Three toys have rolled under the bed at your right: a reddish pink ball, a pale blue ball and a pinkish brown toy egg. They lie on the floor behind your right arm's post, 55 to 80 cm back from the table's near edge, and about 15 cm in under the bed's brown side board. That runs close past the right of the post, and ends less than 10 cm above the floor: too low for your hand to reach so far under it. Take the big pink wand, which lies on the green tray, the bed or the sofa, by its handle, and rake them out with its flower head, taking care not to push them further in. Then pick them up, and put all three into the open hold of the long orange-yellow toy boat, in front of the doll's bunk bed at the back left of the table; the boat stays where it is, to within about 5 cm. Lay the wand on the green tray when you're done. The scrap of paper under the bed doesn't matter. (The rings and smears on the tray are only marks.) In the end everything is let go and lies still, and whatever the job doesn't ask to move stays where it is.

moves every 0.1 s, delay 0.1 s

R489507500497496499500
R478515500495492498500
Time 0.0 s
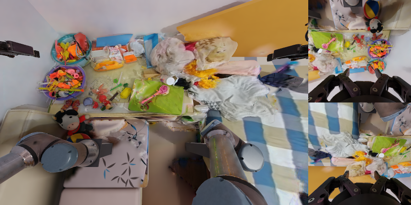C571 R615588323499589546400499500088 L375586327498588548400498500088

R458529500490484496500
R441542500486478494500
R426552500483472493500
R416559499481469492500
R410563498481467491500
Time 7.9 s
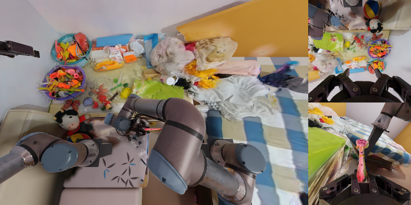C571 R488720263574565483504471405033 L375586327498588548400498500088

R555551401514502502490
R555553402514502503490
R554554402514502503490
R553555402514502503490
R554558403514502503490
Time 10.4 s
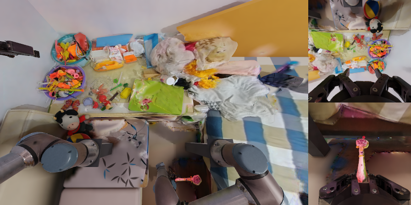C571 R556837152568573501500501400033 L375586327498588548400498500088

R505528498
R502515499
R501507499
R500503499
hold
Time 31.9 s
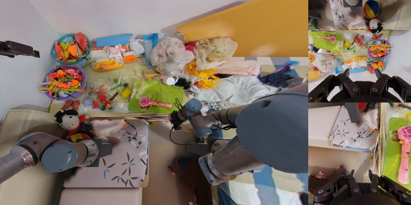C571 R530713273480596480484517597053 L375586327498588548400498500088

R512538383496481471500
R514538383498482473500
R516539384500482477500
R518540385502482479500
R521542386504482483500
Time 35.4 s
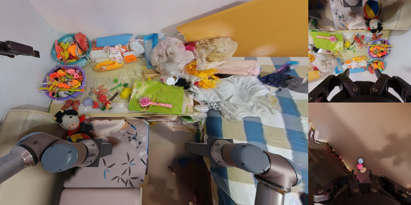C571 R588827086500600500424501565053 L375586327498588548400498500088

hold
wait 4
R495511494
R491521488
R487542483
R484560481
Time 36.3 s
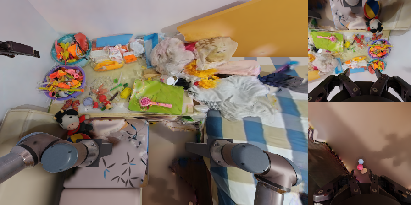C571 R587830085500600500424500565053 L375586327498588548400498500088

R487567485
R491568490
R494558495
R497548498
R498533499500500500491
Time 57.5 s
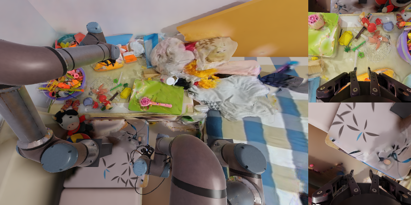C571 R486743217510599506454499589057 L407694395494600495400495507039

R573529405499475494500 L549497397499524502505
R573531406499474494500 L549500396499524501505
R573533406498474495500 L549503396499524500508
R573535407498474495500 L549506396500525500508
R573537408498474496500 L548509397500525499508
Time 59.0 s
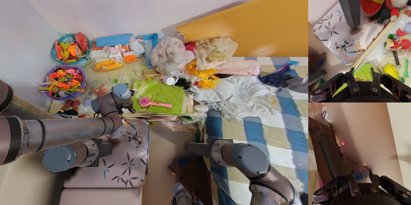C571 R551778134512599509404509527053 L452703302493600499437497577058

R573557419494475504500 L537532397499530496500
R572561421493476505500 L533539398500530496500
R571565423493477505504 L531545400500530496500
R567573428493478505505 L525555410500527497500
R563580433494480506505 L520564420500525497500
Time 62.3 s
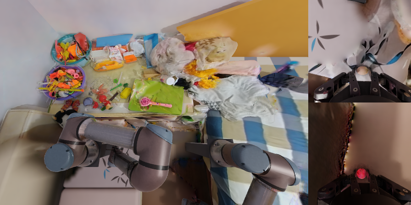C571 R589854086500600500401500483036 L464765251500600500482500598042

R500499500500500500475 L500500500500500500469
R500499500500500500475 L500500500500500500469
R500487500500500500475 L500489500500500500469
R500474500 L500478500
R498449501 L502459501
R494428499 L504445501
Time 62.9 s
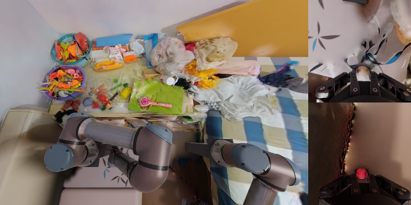C571 R590852087501600500401501483033 L464763251500600500482500598039

R485411510501500498490 L504430509499497502490
R475400521502500497490 L504421517499494503490
R463400536503501495490 L500420530497489505490
R454402549504501493490 L497422541496486506490
R446410561504501493490 L491427556495481507490
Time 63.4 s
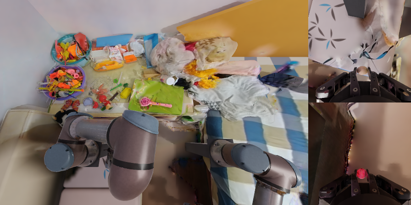C571 R583824092503600503401504483033 L466740256497600499476501597039

R440416569504501492490 L486431567495478507490
R436423575504501492490 L479435578495476507490
R434428578504501493490 L474439585496474506490
R433432581504502493490 L467445591497473504490
R433435583504502494490 L462450594499472503490
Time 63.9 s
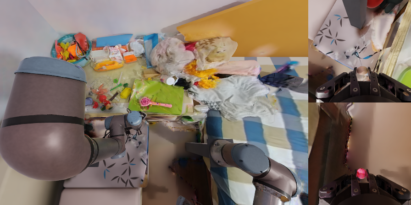C571 R566803112511599507402512485033 L462723275491599493456502590039

R432438585503502494490 L457456596500472502490
R432440587503502495490 L453461598501472502490
R431443588502502495490 L451467599502472502490
R431444589502503496490 L449471600503473502490
R431446590502503497490 L448474601503473502490
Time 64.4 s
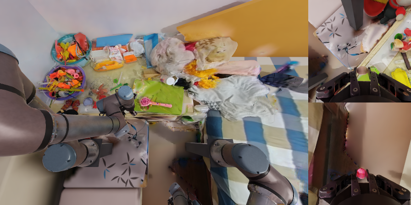C571 R545785137517598510402518487033 L450710304491599491432501574039

R431447591501503497490 L447476601503474502490
R432449592500503498490 L446478601503474502490
R432451593 L445480600503475502490
R433452594 L444481600502475501490
R433453595499502500490 L443482599502476501490
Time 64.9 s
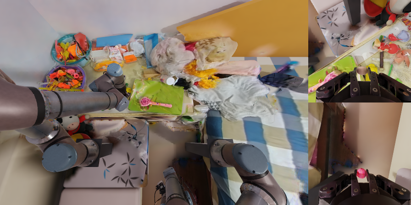C571 R524770164520598510403521490033 L435703334492599492415497553039

R433454596499502502490 L442483599502476501490
R433455597498502502490 L442484599502476501490
R434456598498502504490 L441485599502477500490
R434457599498502504490 L441486599503477500490
R434458599497502506490 L441488599503477500490
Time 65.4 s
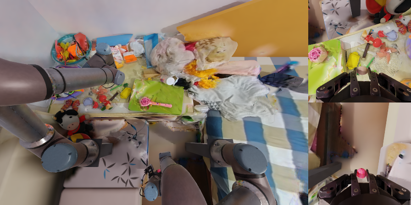C571 R502755195518598508402519492033 L417698367493599492404496528039

R434459600497501506490 L441489599503478499490
R433461600497501508490 L441491599503478499490
R433462601497501509490 L441492599504478498490
R433466601496500510490 L441495598504478498490
R433470601496500511490 L441497597505478497490
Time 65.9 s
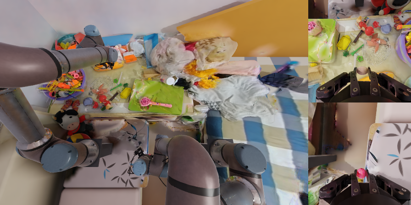C571 R484745221512599505401512492033 L401695394496600494400496507039

R440484592496500510490 L446504589505480497490
R447497582496500510490 L450509580505482497490
R461510561497500507490 L462516560504487498490
R475522542498500505490 L472521543503490498490
R485520525499500503490 L482518526502494499490
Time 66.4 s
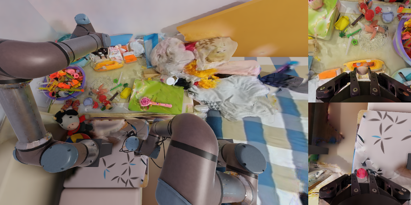C571 R467741247502600501400502492033 L386696420499600499401499488039

R492515514 L490514514501496499490
R496508507 L494508507
R498504503 L497504503
R499501502 L498502502
hold
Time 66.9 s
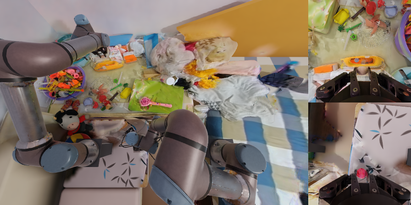C571 R464746252500600501400500492033 L383700424500600500401500484039

hold
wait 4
R500506499 L493509495
R500512499 L486518491
R500523499 L478534486
R500533499 L473549483
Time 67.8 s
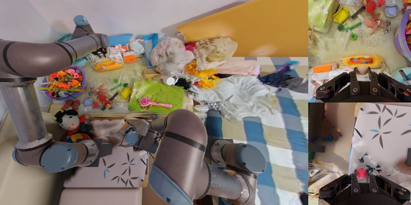C571 R464747252500600500400500492033 L381702424500600500401500483039

R500537500 L478555486
R500539499 L484558490
R500535500 L491555494
R500532500 L495552496
R500527499 L498546498
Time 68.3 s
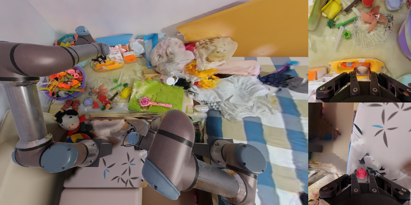C571 R464756252500600500400500492033 L376717421500600500401500483039

R500523499 L499541498
R500516499499500500518 L500530499500501500514
R500511499499500500518 L500519500500501500509
R500506499499500500518 L500510500500501500509
R500503500500500500518 L500504500500501500509
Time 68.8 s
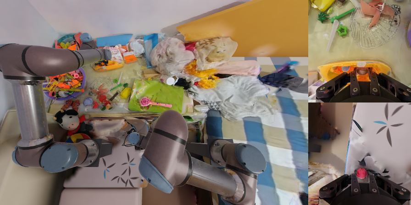C571 R464762252500600500400500492033 L375728420500600500401500484039

R500502500500500500518 L500502500500500500509
hold
hold
hold
hold
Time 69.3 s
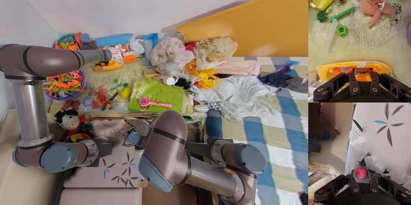C571 R464763252500600500400500492051 L375729420500600500401500484048

hold
R500494500 L500487500
R500489500 L500475500
R500481500 L500450499
R500473500 L501428499
R500465500 L508417488499503501500
R500458500 L515411479499506502500
R501451498 L529420457497511503500
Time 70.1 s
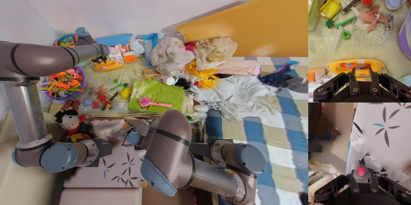C571 R464757252500600500400500492051 L376714420500600500401500484048

R503445495 L541431438497515504500
R507443490 L551448421496519504500
R511443485 L558462409496521504500
R517448478501500499500 L561475401496523504500
R521453472 L563484397497524504500
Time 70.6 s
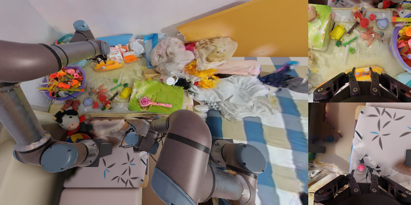C571 R465742250500600500400500492051 L388695402496600496400496499048

R527460465501501499500 L563491395498524503500
R532466460 L563496394498525502500
R536471456501501499500 L562501393499525502500
R539475454 L562504393499526501500
R541478453501501499500 L561508393499526500500
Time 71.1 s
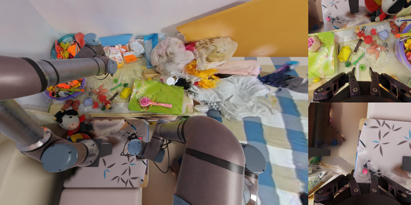C571 R474730238501600501400501493051 L410693367492600495404493527048

R542481452 L561510393499527500500
R543484452 L560512393499527499500
R543486451 L560514393499528499500
R543488451 L559516392499528498500
R544489451 L558518392499529498500
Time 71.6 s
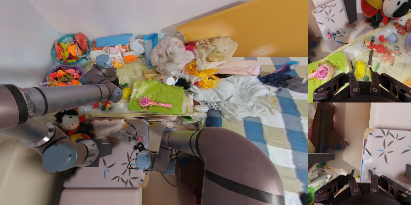C571 R486725225502600502400502493051 L427696339491600497414494550048

R544490451 L558520392499529498500
R544491451 L557521392499530497500
R544492450 L556523393499530497505
R544493450 L555525393499531497505
R545493450 L552528392499532497505
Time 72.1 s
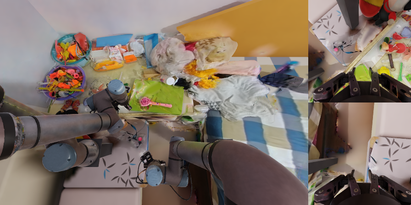C571 R498722211502600502400502494051 L445702307493600498433497574048

R545493451 L550531392499532497505
R544493452499500501500 L546537392499532496500
R543493454 L543542393499532496500
R539494458499499501500 L537554401500530496500
R536494461 L532563409500528496500
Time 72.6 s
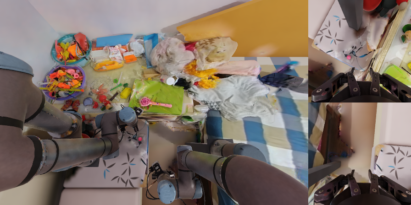C571 R511720196502600502400502493051 L461713275496600499460499592053

R531495467499499501500 L522570429501522497500
R527496471 L513573447501517497500
R522497478499499501500 L505564466500511498500
R517497482 L500554480500507499500
R512498488 L498537490500504499500
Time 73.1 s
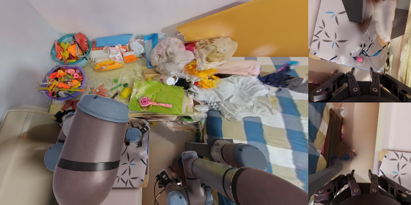C571 R520719187501600501400501492051 L467732254500600500481500598053

R507498493 L498523495
R504499496 L498512498
R502499498 L499506499
R502499499 L499503499
hold
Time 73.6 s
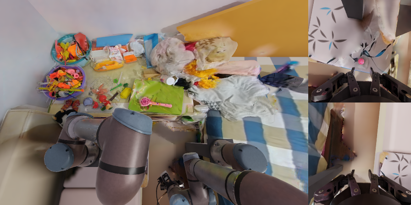C571 R522719184500600501400500492051 L467740253500600500483500599053

hold
hold
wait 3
L498509499
L495520497
L493540496
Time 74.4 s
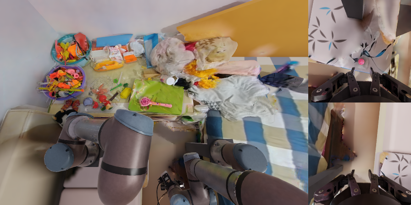C571 R523719184500600500400500492051 L467741252500600500484500599053

L492556495
L493560496
L495559497
L496551499
L498542499
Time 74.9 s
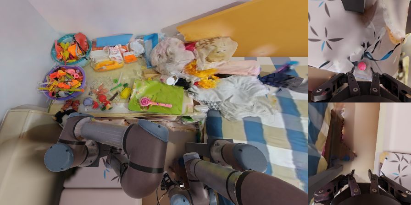C571 R523719184500600500400500492051 L465755251500600500484500599053

L499529500500499500495
L499518500500499500495
L500509500500500500460
L500504500500500500460
L500502500500500500460
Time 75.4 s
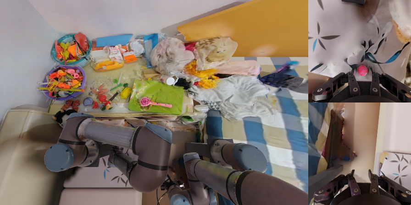C571 R523719184500600500400500492051 L464763251500600500483500599049

L500501500500500500461
L500501500500500500470
L500501500500500500476
L500501500500500500476
L500488500500500500476
L500475500
L502454501
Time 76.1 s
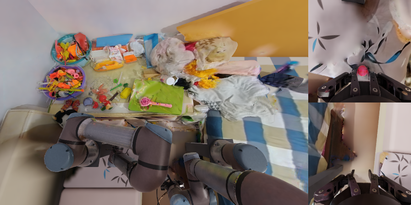C571 R523719184500600500400500492051 L464762251500600500483500599033

L505436503500499501490
L504420514499495502490
L501409526499491503490
L494408547498484504490
L488410564497479504490
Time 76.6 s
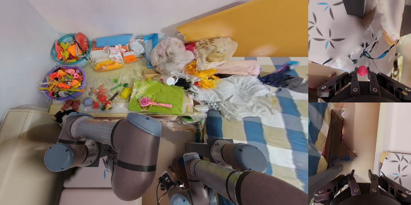C571 R523719184500600500400500492051 L466744254499600500480500598033

L479419580497475504490
L471427592497472504490
L464437599498470504490
L458444603499469503490
L452452606500469503490
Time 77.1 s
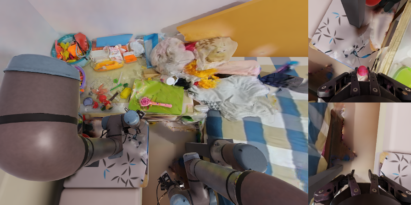C571 R523719184500600500400500492051 L460721278495600496455501589033

L448458607501469503490
L444463609502469503490
L442467609502469503490
L441471610502470503490
L441473610502471502490
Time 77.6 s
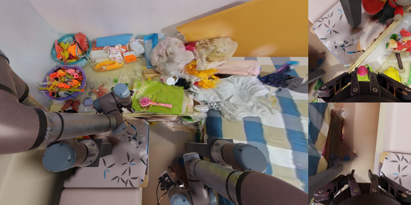C571 R523719184500600500400500492051 L444708313493600495427498568033

L440475610502472502490
L439478610502472502490
L438480609502473502490
L437481609501473502490
L436482609501474501490
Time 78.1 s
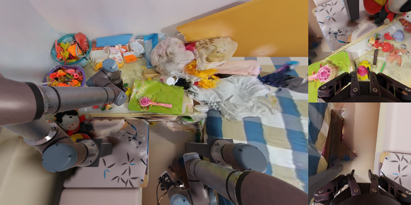C571 R523719184500600500400500492051 L429701343492600495411495546033

L436483609501474501490
L436485609501474500490
L436486609502475499490
L436488609502475499490
L436490609503476498490
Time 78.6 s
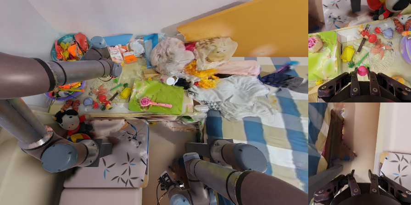C571 R523719184500600500400500492051 L411697376493600495402494521033

L436492609503476497490
L436494608504476496490
L439501601504478496490
L443507593504479496490
L455516571504484497490
